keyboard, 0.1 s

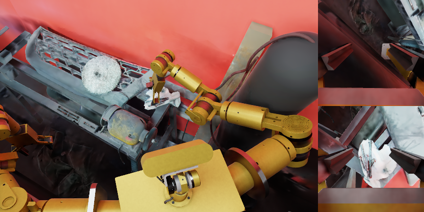R -42 1200 765, -23 97 5, -16 -9 98, 91. L -529 1066 392, -1 100 2, 96 0 27, 91. Camera 1255, 0 86 51, 100 0 0

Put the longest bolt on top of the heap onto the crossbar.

R> a2 r2 x3
